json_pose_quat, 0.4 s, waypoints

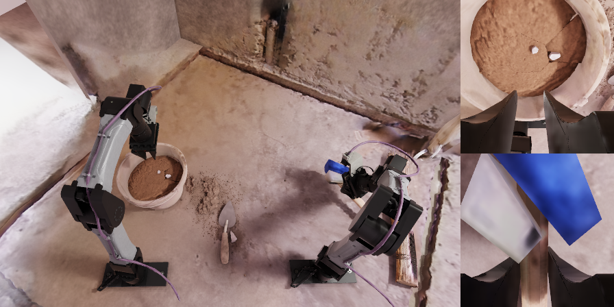R 279 -439 66, 53 36 -77, 57 -82 1, 26. L 329 258 235, 24 0 -97, 0 -100 0, 28. Camera -161 -7 965, 56 0 -83, -1 -100 -1
{"right": {"position": [0.279, -0.439, 0.066], "rotation": [0.097, -0.898, -0.281, -0.325], "gripper": 0.026}, "left": {"position": [0.329, 0.258, 0.235], "rotation": [0.001, -0.993, 0.002, -0.122], "gripper": 0.028}}

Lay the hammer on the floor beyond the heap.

{"right": {"position": [0.336, -0.412, 0.119], "rotation": [0.090, -0.873, -0.299, -0.375], "gripper": 0.000}, "left": {"gripper": 0.029}}
